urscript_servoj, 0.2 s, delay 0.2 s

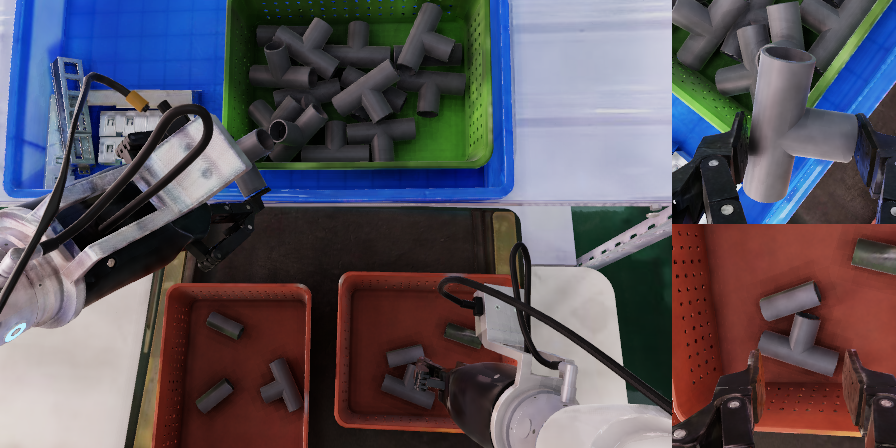R joints 99 -69 -82 77 -106 -72 151, 469 -67 203, 19 21 -96, -4 -98 -22, 37. L joints -113 54 71 -75 104 68 -73, 637 150 409, 59 -30 -75, -72 -62 -32, 52. Camera 455 18 896, 26 8 -96, 6 -100 -6
servoj([1.7219, -1.1960, -1.4324, 1.3435, -1.8564, -1.2545, 2.6332]) # right
rq_move(153) # right
servoj([-1.9651, 0.9352, 1.2333, -1.3093, 1.8170, 1.1802, -1.2762]) # left
rq_move(113) # left

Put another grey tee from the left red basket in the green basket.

servoj([1.6658, -1.2223, -1.4456, 1.3030, -1.8768, -1.2342, 2.6904]) # right
rq_move(155) # right
servoj([-1.9331, 0.9780, 1.2277, -1.2877, 1.8978, 1.1113, -1.3922]) # left
rq_move(225) # left
